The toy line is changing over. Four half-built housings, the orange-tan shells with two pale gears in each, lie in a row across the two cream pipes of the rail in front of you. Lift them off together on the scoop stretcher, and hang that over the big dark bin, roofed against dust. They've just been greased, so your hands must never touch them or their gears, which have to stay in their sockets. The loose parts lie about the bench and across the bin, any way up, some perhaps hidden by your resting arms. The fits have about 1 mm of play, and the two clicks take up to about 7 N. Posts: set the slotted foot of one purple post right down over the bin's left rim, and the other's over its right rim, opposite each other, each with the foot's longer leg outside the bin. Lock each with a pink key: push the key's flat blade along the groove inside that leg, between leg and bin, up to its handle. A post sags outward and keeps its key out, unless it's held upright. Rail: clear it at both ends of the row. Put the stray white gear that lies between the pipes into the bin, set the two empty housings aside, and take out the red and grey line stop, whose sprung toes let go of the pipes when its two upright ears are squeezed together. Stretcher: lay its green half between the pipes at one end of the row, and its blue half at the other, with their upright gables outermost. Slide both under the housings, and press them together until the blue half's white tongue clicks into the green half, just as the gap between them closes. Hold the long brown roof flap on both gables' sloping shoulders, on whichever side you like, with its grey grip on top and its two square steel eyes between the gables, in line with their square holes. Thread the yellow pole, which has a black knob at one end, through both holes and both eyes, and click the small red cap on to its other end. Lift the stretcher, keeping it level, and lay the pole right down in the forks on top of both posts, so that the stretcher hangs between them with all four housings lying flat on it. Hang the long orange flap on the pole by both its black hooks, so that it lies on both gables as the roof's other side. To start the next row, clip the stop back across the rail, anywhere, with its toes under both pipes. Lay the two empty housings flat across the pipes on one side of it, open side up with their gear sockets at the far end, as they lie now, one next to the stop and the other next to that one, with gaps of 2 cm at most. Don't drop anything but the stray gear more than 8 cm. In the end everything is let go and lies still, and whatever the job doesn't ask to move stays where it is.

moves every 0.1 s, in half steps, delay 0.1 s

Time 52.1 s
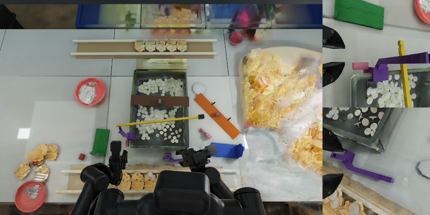C569 R523822295471595510532520407041e590767219 L442819303496586551600505500025e409748202

R508520502484518499500e508504536
R508516504488512499500
R504514500490510499500
R502512502492508498500
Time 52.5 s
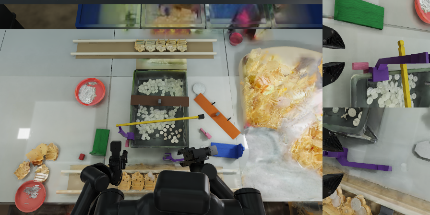C569 R524826295473596502521508403041e589768224 L442819303496586551600505500025e409748202

R502510504492508500500e516498533
R502510502492508500500e520498537
R504510504494508498500
R502510502494506498500
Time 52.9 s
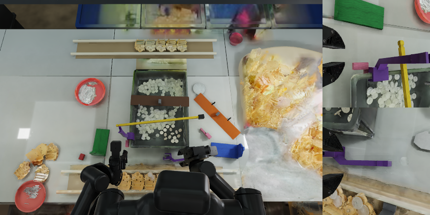C569 R525828295473596498515503401041e590768228 L442819303496586551600505500025e409748202

R502506500e507498520
Re511498517
R502498504
R498498504
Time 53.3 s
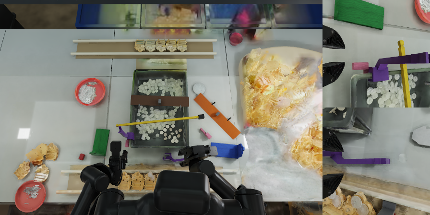C569 R525829294473596496513500401041e591767231 L442819303496586551600505500025e409748202

hold
hold
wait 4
R494518500
R488532499
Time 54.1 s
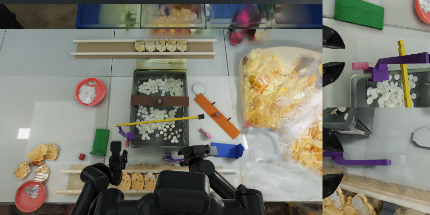C569 R525830295473596497512501401041e591768231 L442819303496586551600505500025e409748202

R486534495
R488528495e509498522
R492524496e515494525
R498520502
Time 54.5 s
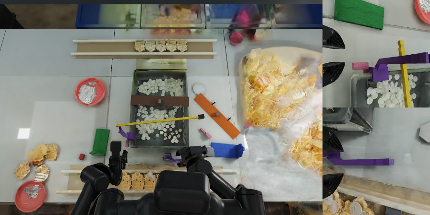C569 R522835295472596497512500401041e590768232 L442819303496586551600505500025e409748202

R496516498
R496516496
R494514496e509496518
R496514496e513494521
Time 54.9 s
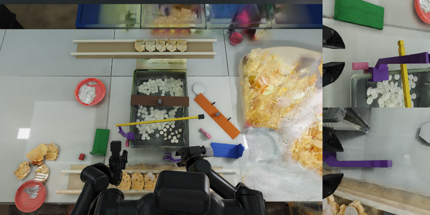C569 R521839295473596497512500401041e591768234 L442819303496586551600505500025e409748202

R500512500
R500508500
R500504498
hold
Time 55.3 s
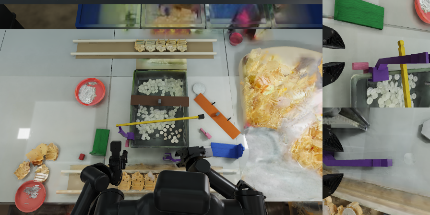C569 R521841295473596497512500401041e592767236 L442819303496586551600505500025e409748202

hold
R498500498500500500460
R498500498500500500460
R498500500500500500469
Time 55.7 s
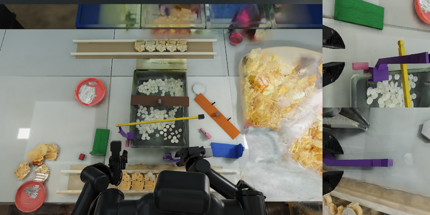C569 R521841295473596497512500401021e592767236 L442819303496586551600505500025e409748202

R500500500500500500489
R500500500500500500489
R500500500500500500489
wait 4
R502474500
R502450500
R512438501512488497490
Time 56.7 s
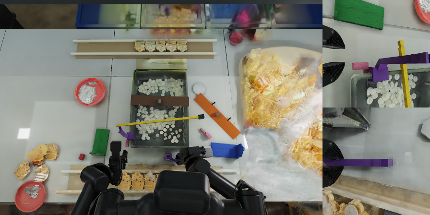C569 R521838294473596496512499401012e594766237 L442819303496586551600505500025e409748202

R524440497520478495490e559474517
R532448490522474491490e571466518
R534454494526472491490
R532454496526472491490
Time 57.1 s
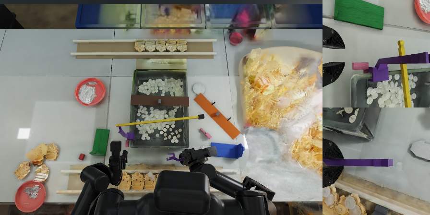C569 R527827294478597506527512404012e603762239 L442819303496586551600505500025e409748202

R532454498525474489490
R526450507525474489490
R525446513525474489490e545464520
R524440529529478488490e537466524
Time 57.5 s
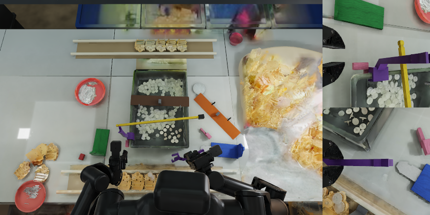C569 R533817295484596521545526415012e613756239 L442819303496586551600505500025e409748202

R520438539531478486490
R517442549529480486490
R517446559529482486490
R521454561529482484490
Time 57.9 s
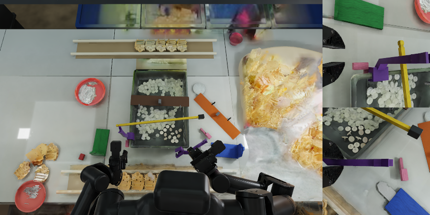C569 R538806304489591539560538429012e619750243 L442819303496586551600505500025e409748202

R521464555529482482490
R522474545527482479490
R522484537525482477490
R520490529525482477490
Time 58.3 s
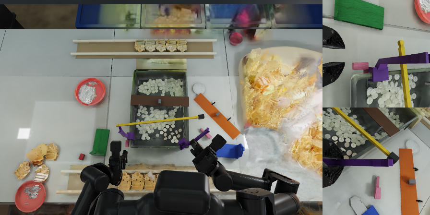C569 R542799314494583556573541446012e622746246 L442819303496586551600505500025e409748202

R517492523525482477490
R515496515523484475490
R513498513525484475490
R509500512525484475490e499506480
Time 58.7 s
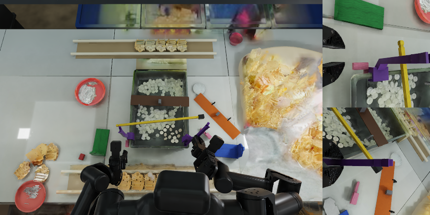C569 R545797319500571570586536464012e624744246 L442819303496586551600505500025e409748202

R508502508523486475490e499508478
R506504506523486477490
R502502508525486477490
R500506504523486477490
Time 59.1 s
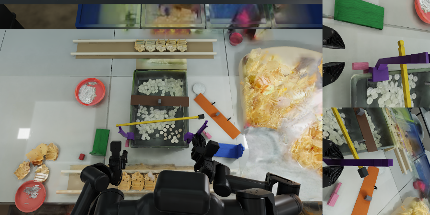C569 R546796322503556583595525479012e624746243 L442819303496586551600505500025e409748202

R496504502525486477490
R494504502525488477490e489516477
R492506500525488477490e486518473
R498510504523490481490
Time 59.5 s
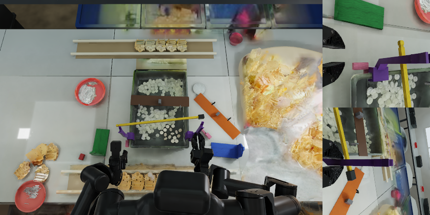C569 R545795323502538592599511493012e622748241 L442819303496586551600505500025e409748202

R504514508519490483490
R504512508515492485490
R502508502508496492490
Re495504490
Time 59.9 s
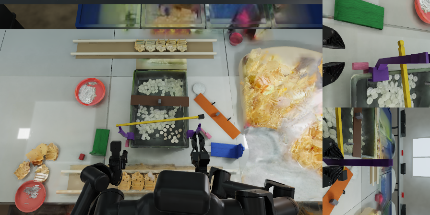C569 R546797325500526597600500500012e621749239 L442819303496586551600505500025e409748202

hold
hold
hold
hold
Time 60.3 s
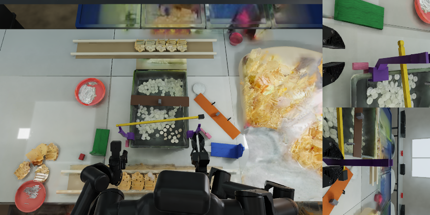C569 R545797324500526597600500500012e620750238 L442819303496586551600505500025e409748202

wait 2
R498504500
R498510498498502502490
R500514496
R502516496
R502516498
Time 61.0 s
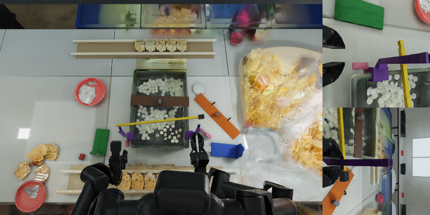C569 R545799324500526597600501499012e619751238 L442819303496586551600505500025e409748202

R500518498
R500518500e491510484
R500518498e491510482
R504518498
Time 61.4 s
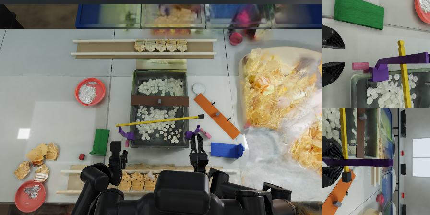C569 R545802324500526597600501500012e618752236 L442819303496586551600505500025e409748202

R504516500
R502516500
R502516500500500504490
R500516500
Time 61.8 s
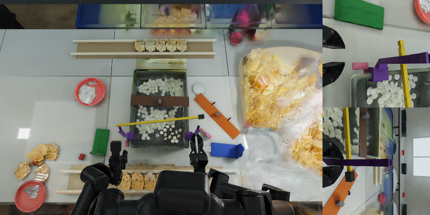C569 R545804324500526597600501499012e617753235 L442819303496586551600505500025e409748202

R502518498500502504490
R502522498
R500500500500500500490
R500500500500500500490
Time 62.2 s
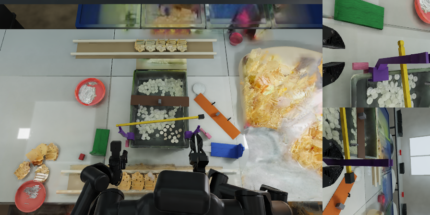C569 R544805325500524597600505499012e615755235 L442819303496586551600505500025e409748202

hold
R502504500
hold
R500476498
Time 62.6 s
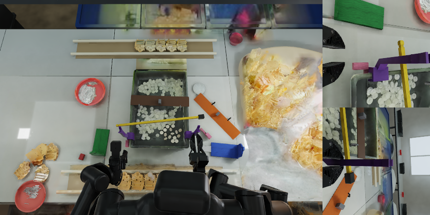C569 R544805325500524597600505499012e616754235 L442819303496586551600505500025e409748202

R500450498
R500456500
R496470508
R500496502
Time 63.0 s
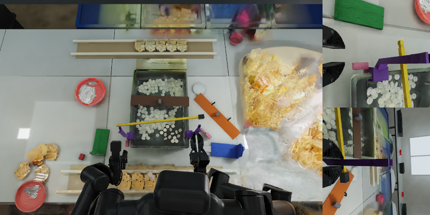C569 R544799325500525597600505499012e618752235 L442819303496586551600505500025e409748202

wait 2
R496500498498500494490
R492502496493500490490
R494506496496500494490
R496508498
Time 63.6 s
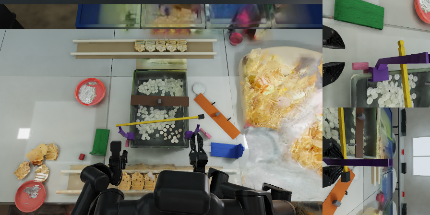C569 R544799324501527596600501499012e618752236 L442819303496586551600505500025e409748202

R498514498
R500516500
R500518498
R502524496e493508484
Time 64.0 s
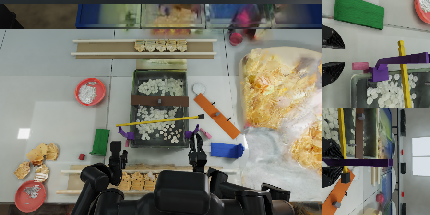C569 R543800325501526597600501499012e617753236 L442819303496586551600505500025e409748202

R500500500500500500490
R500500500
hold
hold
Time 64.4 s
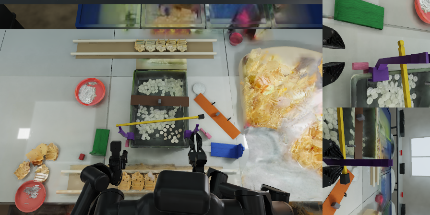C569 R543800325501525597600501499012e616754235 L442819303496586551600505500025e409748202

R500494500
R500484500
R500484500
R502490502
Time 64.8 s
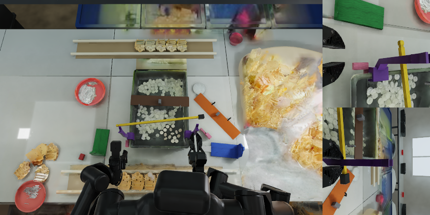C569 R543799325501526597600501499012e617753235 L442819303496586551600505500025e409748202

hold
hold
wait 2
R506502498
R510504495
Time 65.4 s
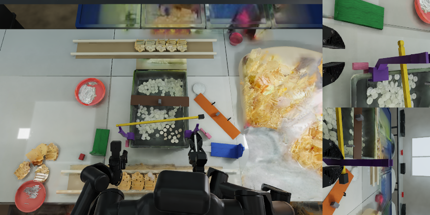C569 R543798325501526597600501499012e617753235 L442819303496586551600505500025e409748202

R512506493
R512508493500498498490
R506512496
R502516498
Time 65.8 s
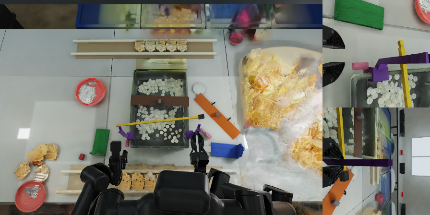C569 R545799324501525597600501499012e618752234 L442819303496586551600505500025e409748202

R500516498
R498516496
R498518496
R498518496
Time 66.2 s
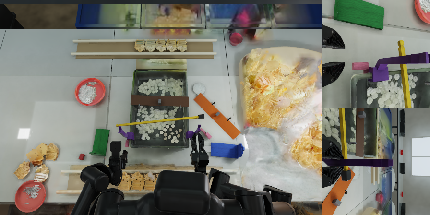C569 R546801325501525597600501499012e618752234 L442819303496586551600505500025e409748202

R498518496
R498518496
R498518496498500504490
R498518498
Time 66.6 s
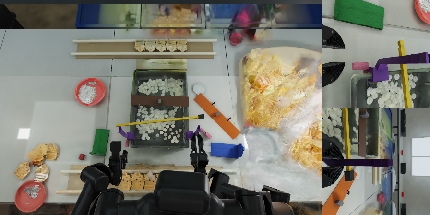C569 R546804324501525597600501499012e616754234 L442819303496586551600505500025e409748202

R498518498500500504490
R498518498500500504490e489508487
R498518496498500504490
R500514496
